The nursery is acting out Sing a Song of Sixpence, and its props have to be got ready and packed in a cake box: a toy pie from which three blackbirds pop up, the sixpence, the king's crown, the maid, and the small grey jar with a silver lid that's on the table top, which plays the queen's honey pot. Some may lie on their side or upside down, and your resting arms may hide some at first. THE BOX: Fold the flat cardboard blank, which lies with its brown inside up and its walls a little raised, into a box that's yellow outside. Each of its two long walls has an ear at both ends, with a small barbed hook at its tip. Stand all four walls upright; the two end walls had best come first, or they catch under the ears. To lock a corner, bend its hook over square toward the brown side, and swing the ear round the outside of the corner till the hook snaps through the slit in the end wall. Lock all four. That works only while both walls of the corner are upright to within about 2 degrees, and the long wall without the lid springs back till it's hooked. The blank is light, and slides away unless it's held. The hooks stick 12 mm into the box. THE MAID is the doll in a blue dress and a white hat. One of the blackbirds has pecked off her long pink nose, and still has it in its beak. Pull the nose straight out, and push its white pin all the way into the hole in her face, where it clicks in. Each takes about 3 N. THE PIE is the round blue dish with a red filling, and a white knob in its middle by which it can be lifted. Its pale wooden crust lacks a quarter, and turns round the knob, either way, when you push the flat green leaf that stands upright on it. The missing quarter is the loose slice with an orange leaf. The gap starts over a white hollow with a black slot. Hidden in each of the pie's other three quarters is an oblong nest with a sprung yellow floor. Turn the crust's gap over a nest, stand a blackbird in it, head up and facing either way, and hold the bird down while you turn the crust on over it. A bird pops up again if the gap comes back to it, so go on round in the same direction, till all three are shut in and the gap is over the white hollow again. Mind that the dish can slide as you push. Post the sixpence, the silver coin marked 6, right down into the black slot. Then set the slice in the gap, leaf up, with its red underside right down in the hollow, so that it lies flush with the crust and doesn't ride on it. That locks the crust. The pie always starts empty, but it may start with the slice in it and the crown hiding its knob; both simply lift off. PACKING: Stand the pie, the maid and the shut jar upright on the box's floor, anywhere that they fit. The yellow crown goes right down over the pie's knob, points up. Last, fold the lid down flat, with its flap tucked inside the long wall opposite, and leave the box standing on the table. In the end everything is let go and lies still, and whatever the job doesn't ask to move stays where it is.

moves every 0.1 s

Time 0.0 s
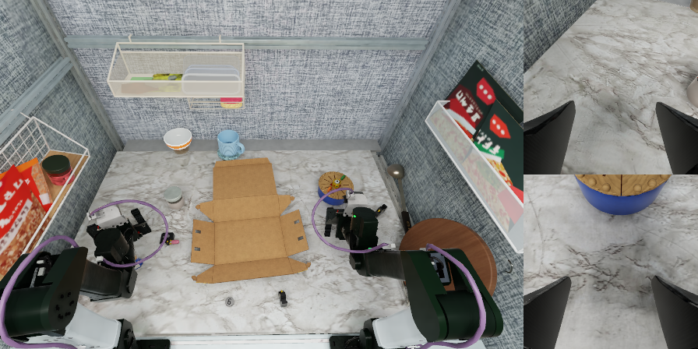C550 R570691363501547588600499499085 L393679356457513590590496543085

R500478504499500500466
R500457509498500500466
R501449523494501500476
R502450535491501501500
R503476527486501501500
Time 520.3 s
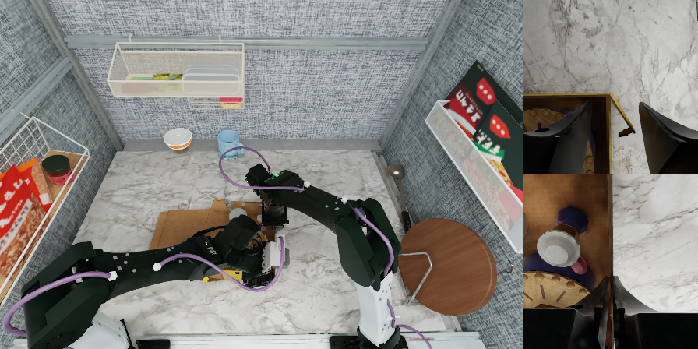C550 R513687351507596526600494496004 L510682313578563498496502400049

L495506499499498502500
L496506498499498502500
L496505498
L498502499
hold
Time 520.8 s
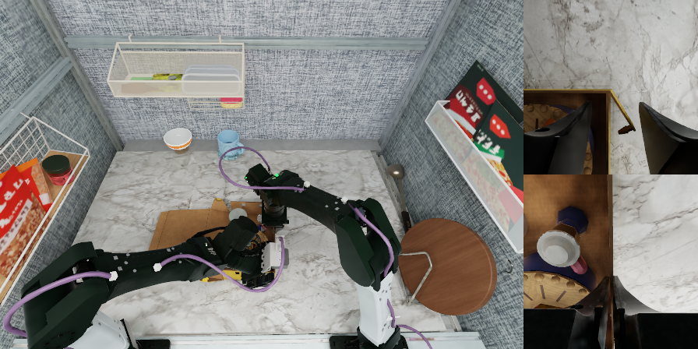C550 R513687351507596526600494496004 L509684313577564499498501400049

hold
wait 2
L499501500499500500460
L499501501499500500460
L499501502500500500462
L500501500499501500487
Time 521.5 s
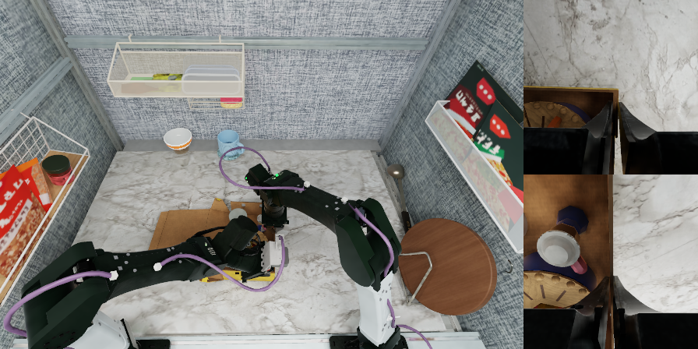C550 R513687351506597525600494496004 L509684314577564502500503400006

L500501499498502500494
L500501499497502500494
L500501500497502500494
L500501502497502500494
L500501501497502500494
L501501500498502500494
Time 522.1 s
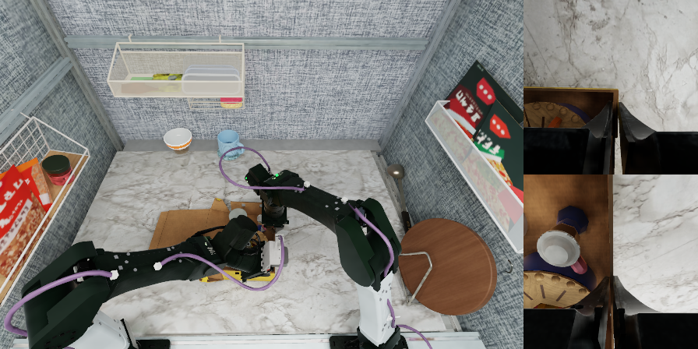C550 R513687351506597525600494496004 L509684314577564501499502400006

L501501500498502500494
hold
hold
hold
hold
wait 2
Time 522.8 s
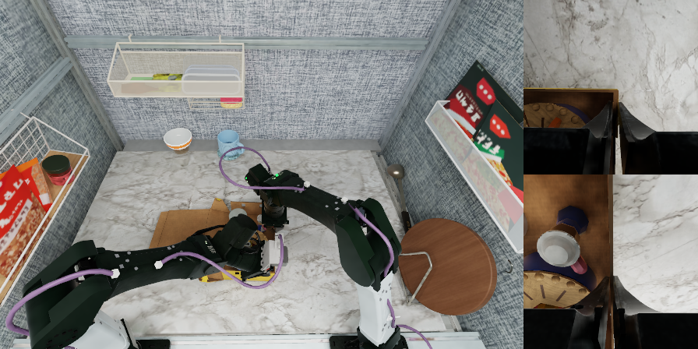C550 R513687351506597525600494496004 L509684314577564500498501400006

hold
hold
R500499500500500500514 L501500501499501501522
R500499500500500500506 L501500501499500501523
L498493501499500500520
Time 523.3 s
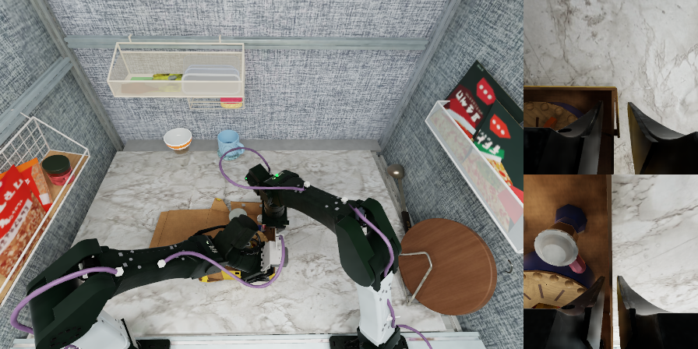C550 R513687350507597524600494496011 L508686314575566498498499400026

L498482502
R499499502 L496468504502500497500
R498499502 L494459503502501497500
R498499502 L486453509503502494500
R498499502 L480453515504503492500
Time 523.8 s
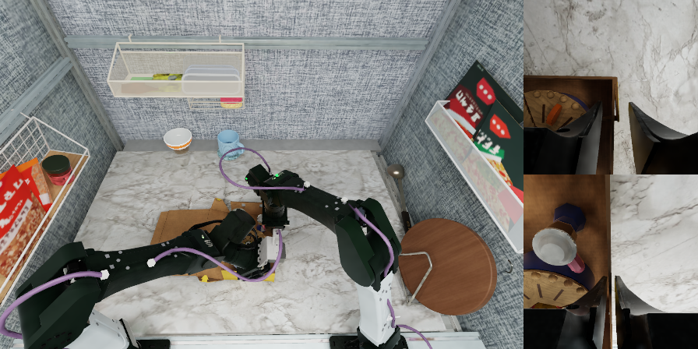C550 R514687350507597524600494496008 L505680315575566498499497400027

R499499503 L472463522503504490500
R499499503 L469471524503506489500
R498499502 L469475525503508488500
R498499502 L478477517504509489500
R498498502504500500500 L479476516504510488500
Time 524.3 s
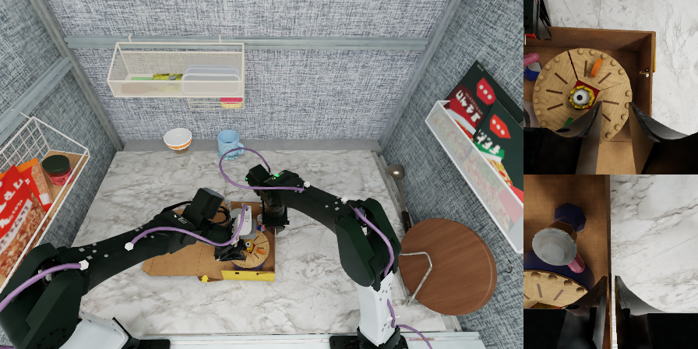C550 R514687350507597524600494496008 L491676326580560498500496400027

R498498501507500500500 L479475517505510487500
R499498501509500500500 L474476521504510487500
R499494503510500500500 L478481518503509489500
R498490505512500501500 L479484516502510489500
R498489506514501501500 L477485514502510489500
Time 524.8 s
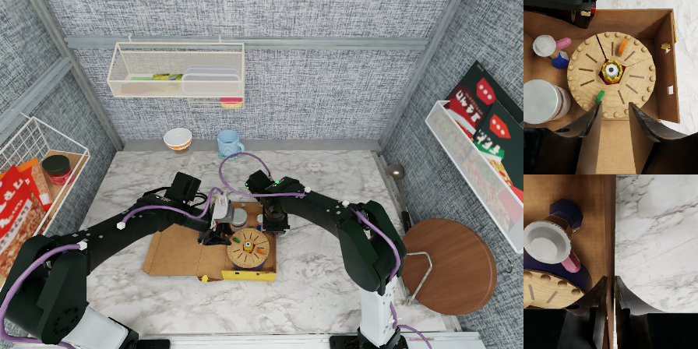C550 R514689348507596528600494497008 L481672336585552495495499400027

R498490506515501500500 L473483518502510487500
R498490506513501500500 L477483514502508489500
R498490506514501500500 L478483513501508489500
R498490507515502500500 L479483512501509489500
R498490506515502500500 L479482515501508488500
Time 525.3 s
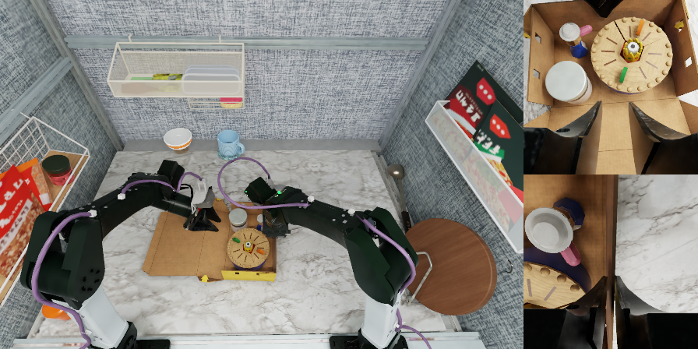C550 R514689347507592539600493499008 L470670347589545491489501401027

R498489506517502500500 L477483520500507489500
R498489506519502501500 L478483520499506489500
R498489506521502501500 L488482521499506491500
R498488506522503501500 L494483520499504493500
R497488507522503501500 L507485517498502496500
